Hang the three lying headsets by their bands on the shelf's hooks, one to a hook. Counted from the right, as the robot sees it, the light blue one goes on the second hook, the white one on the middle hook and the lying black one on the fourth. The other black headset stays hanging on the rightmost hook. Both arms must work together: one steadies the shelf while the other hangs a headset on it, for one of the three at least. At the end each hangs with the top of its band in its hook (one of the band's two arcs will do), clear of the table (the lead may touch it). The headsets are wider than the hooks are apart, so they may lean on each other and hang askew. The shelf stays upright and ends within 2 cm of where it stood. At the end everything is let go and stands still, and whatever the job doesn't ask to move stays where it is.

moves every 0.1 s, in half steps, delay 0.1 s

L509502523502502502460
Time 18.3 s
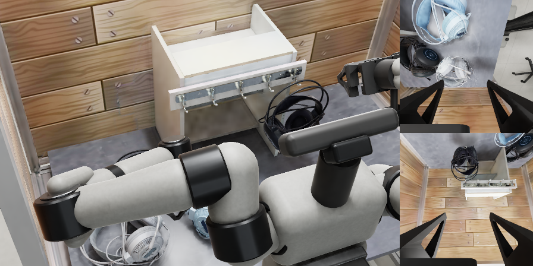C545 R584675473473561575406500466089e652694404 L483750443499600501531502405089e449663375

L518502548502504504460
L530512565505506505460
L534516566507508507467
L534516563509508507483e518520568
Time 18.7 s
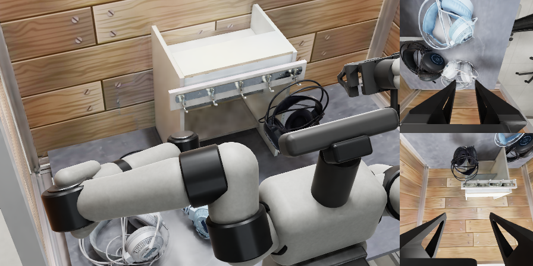C545 R584675473473561575406500466089e652694404 L486752450497600503529504404039e449668381

L533522559507510507500e522520564
L530522565509510507500
L531522561509510507500
L533528557507508507500
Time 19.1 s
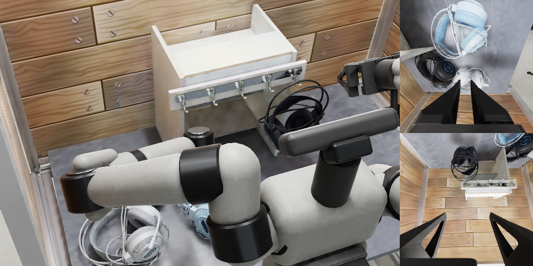C545 R584675473473561575406500466089e652694404 L492757464492599510522511403020e453674395

L533534555507508507500
L533534555507510505500
L531532555507510505500
L529534559507510505500
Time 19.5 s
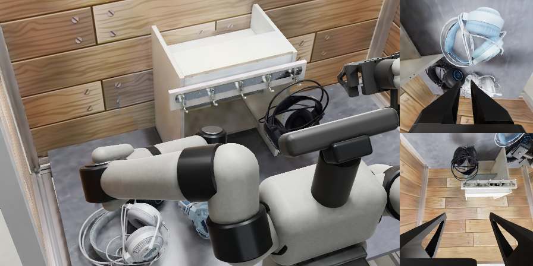C545 R584675473473561575406500466089e652694404 L497763475487598514516516403020e459680405

L531534557504510504500
L529536557504510504500
L527536559504508504500
L527534555504508504500
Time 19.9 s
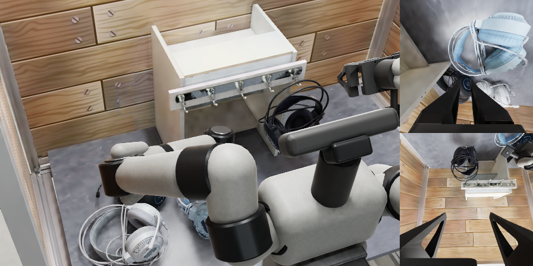C545 R584675473473561575406500466089e652694404 L501771486485597518509519402020e466686413

L523534558504508502500
L521536560502506502500
L516536552502504502500
L518520532
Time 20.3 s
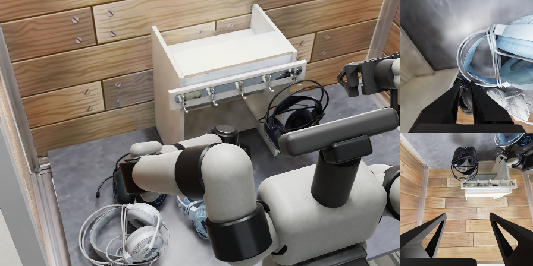C545 R584675473473561575406500466089e652694404 L504779497483597520504521402020e474692419

L513520523
L501522524502502500500
L500524520
L504520516
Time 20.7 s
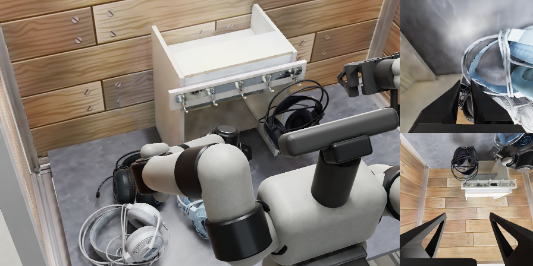C545 R584675473473561575406500466089e652694404 L505784501484597520503521402020e479696422

L506514515
L504510514
L503508512502502502500
L501506512
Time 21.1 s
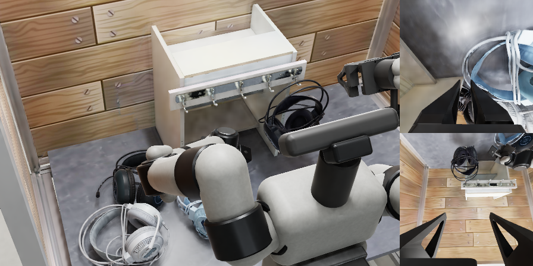C545 R584675473473561575406500466089e652694404 L505788503484597520502521402020e481698423

L503506512
L503506512
L501506510
L503502506
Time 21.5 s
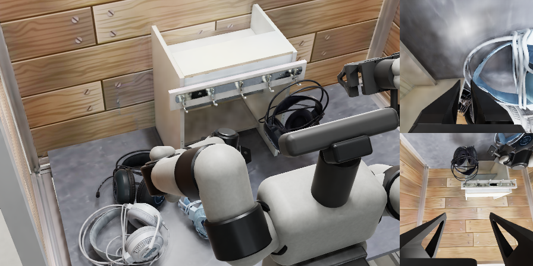C545 R584675473473561575406500466089e652694404 L505789504483596520501521402020e483699423

L503498506
L503496506
L501496506
L500496504
L500496504
L500496504
L498496504
L498496504
L500496504
L501496506
L498496504
L500496504
L500496504
L500496504
L500496504
L500496504
L500496504
L500498504
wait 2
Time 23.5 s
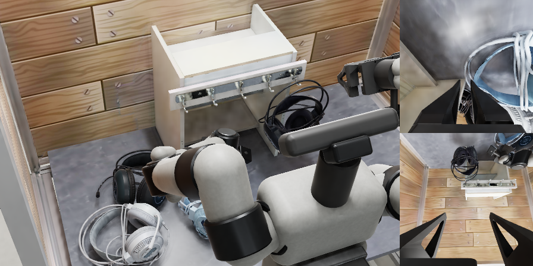C545 R584675473473561575406500466089e652694404 L506790505483596521501521402020e484699424

hold
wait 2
L496504502
L495508505500500498500
L496510502
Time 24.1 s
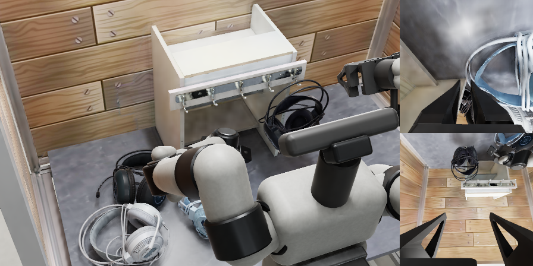C545 R584675473473561575406500466089e652694404 L505790506483596521502522402020e484699424

L500514500
L502514500
L502514502
L500514502498502498500
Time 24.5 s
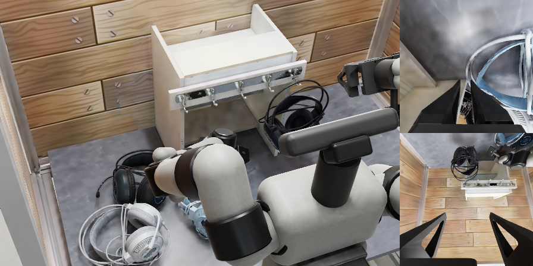C545 R584675473473561575406500466089e652694404 L504792507484596521502522402020e485700424

L500514502
L502510500
L504512500
L504514500
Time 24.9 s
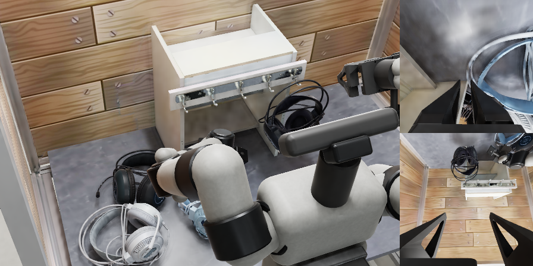C545 R584675473473561575406500466089e652694404 L504794507484597521501521402020e486701425

L502516500
L504514500
L502514500
L504514500
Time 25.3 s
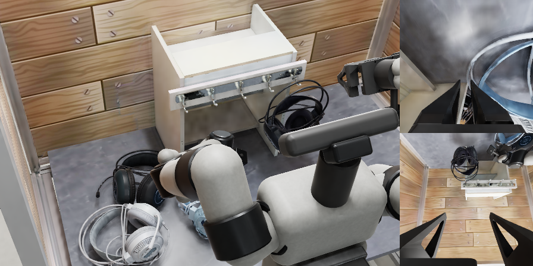C545 R584675473473561575406500466089e652694404 L503796508484597521501521402020e488702425

L502516500
L504514500
L504514500
L504514500
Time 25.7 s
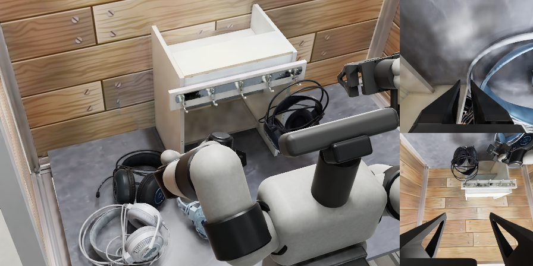C545 R584675473473561575406500466089e652694404 L503798508484597521501521402020e490703425

L504514500
L504516500
L502516498
L501520494
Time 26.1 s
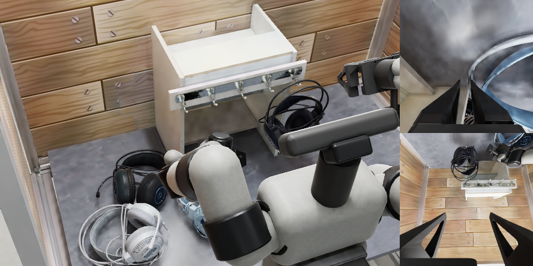C545 R584675473473561575406500466089e652694404 L503800510484596521501522402021e492704426

L500520496
L504512502
L508506499
L506504497
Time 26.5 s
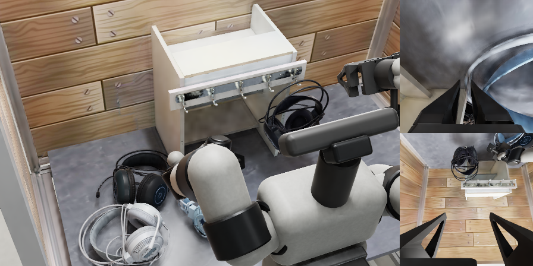C545 R584675473473561575406500466089e652694404 L502802509484597521501521402021e494705427

L504504498
L504504498
L504504498
L504502498
L504502498
L504502498
L502504496
L502504496
L502504498
L502502498
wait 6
L502502498500500498479
L502502500500500498479
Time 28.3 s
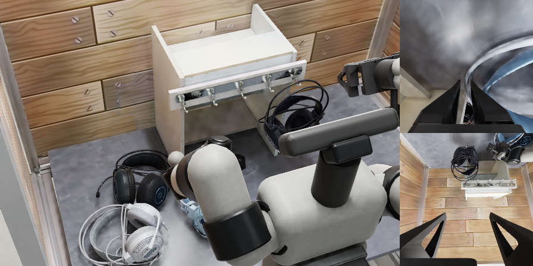C545 R584675473473561575406500466089e652694404 L502803509484597521501521402021e494705427

L502500500500500498492
L500500500500500500493
L500500500500500500493
hold
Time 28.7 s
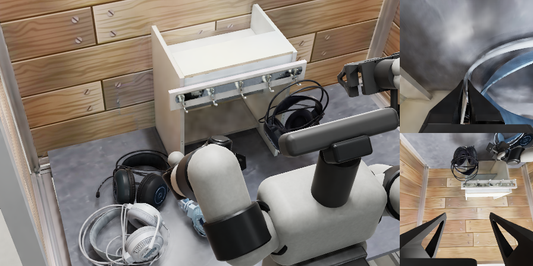C545 R584675473473561575406500466089e652694404 L503803509485597521501521402008e493705426

hold
L502492496
L503484492502500500493
L504474485504500500493
L498466486506500499493
L496452486506502501493
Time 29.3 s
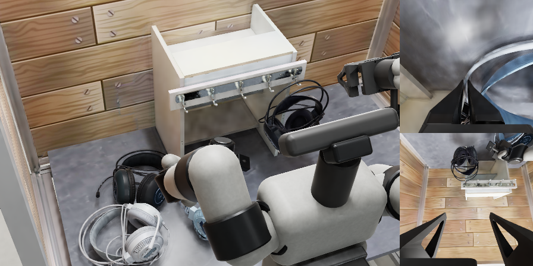C545 R584675473473561575406500466089e652694404 L506800507487597522500523403008e489705424

L498442484508502503493
L506424481510502501493
L510414479512504501493
L513402476514506502493
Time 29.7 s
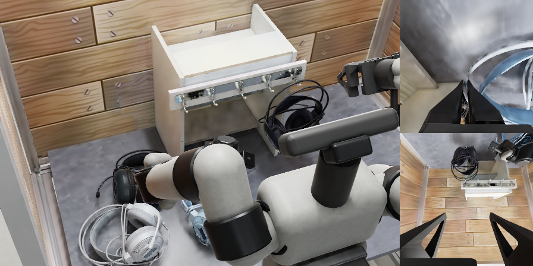C545 R584675473473561575406500466089e652694404 L509789502488595528497528404008e479700420

L517394474516506502493
L525392473516506500493
L529392472516506498493
L533394474516508498493
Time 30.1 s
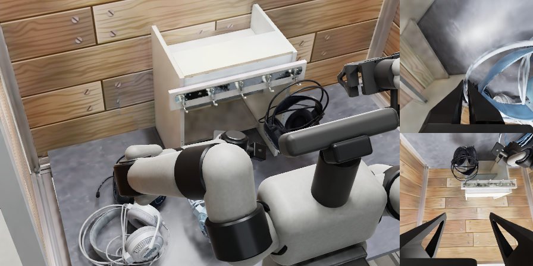C545 R584675473473561575406500466089e652694404 L514771496490592537493537407008e471691416

L537396475516510498493
L542398479516510498493
L546398481516510498493
L555400486516512496493
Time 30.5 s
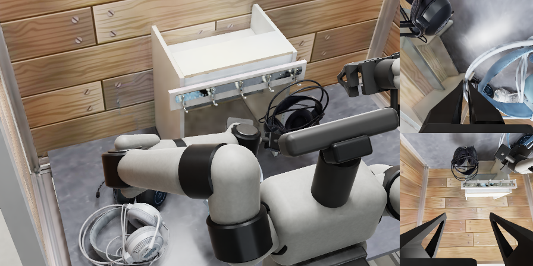C545 R584675473473561575406500466089e652694404 L525749490496587548487548413008e466681414

L561402491516514496493
L566410500513516494493
L574410510515518494493
L584418526513522492493
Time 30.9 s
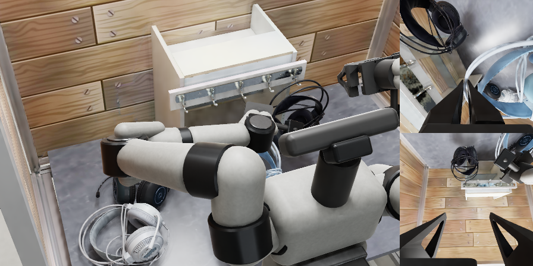C545 R584675473473561575406500466089e652694404 L535734488503583556481555419008e466674414

L593428535511526493493
L567454538505518495493
L538480532502510498493
L523492525500506498493
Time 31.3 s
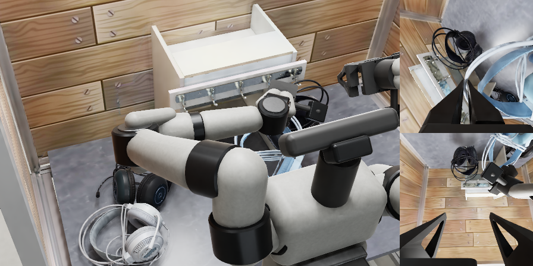C545 R584675473473561575406500466089e652694404 L551720495516578561472563427008e471672420

L520490520500506498493
L520490516
L516494512500504498493
L513492511
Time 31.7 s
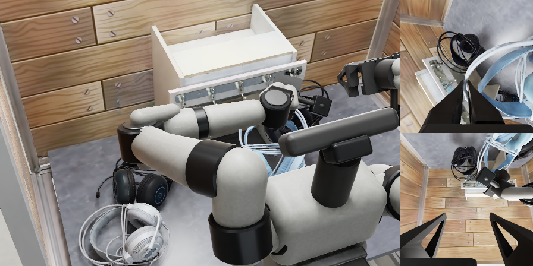C545 R584675473473561575406500466089e652694404 L555719499519577561470563429008e474673422

L511492511
L511494511500502498493
L513494509
L509494509500502498493
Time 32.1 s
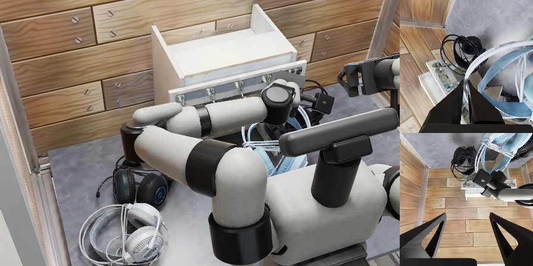C545 R584675473473561575406500466089e652694404 L556718501520577561469564430008e475673423

L507496505
L504494504
L502496502
L502496502
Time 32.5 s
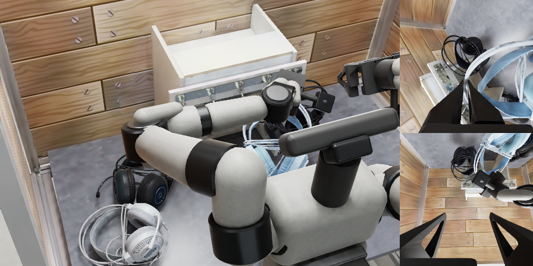C545 R584675473473561575406500466089e652694404 L557718502521577561469564430008e475673423

L502496502
L502496502
L502496502
L502496502
L502496500
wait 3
L501498506506500497493
L501500510514500496493
L500500514517500494493
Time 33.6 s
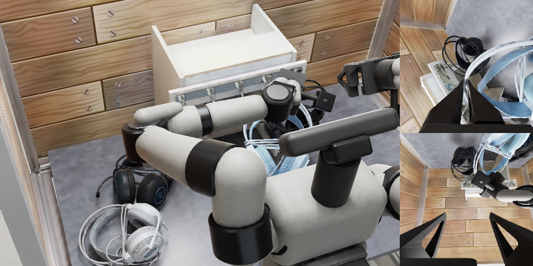C545 R584675473473561575406500466089e652694404 L558718502522576562470565431008e475674423

L497502512516500496493
L497504510514500496493
L497502512516500496493
L498502514516500496493
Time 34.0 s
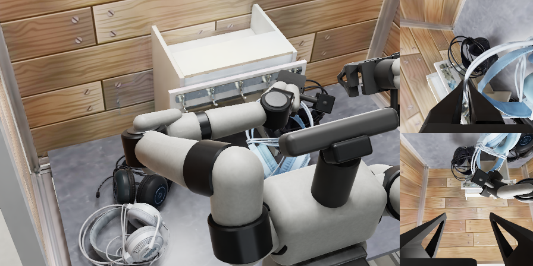C545 R584675473473561575406500466089e652694404 L559718505525568569472573438008e475677423

L498502514514500496493
L495502513512500497493
L497502512514500496493
L497502512516500496493
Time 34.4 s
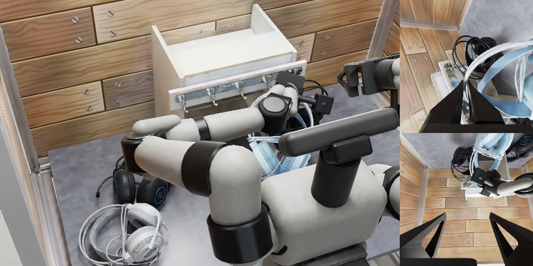C545 R584675473473561575406500466089e652694404 L559717507528561574475579444008e475681422

L497502512516500498493
L499502512516500496493
L499500510512500497493
L497502510514500496493
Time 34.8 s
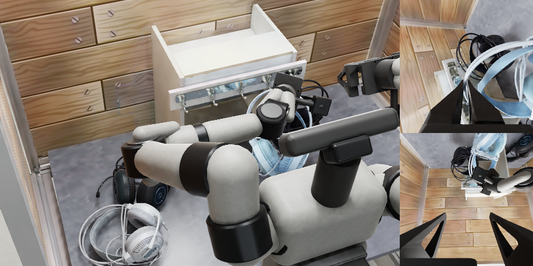C545 R584675473473561575406500466089e652694404 L559718509529554579477584451008e474684422

L499498512520500496493
L498500514522500495493
L501502506514502496493
L505500505519502494493
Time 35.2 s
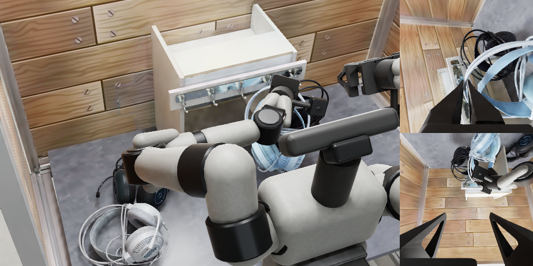C545 R584675473473561575406500466089e652694404 L558718512530544585480590460008e474688421

L503494510529502493493
L501504506522502497493
L500514498510504503493
L500512496509506505493
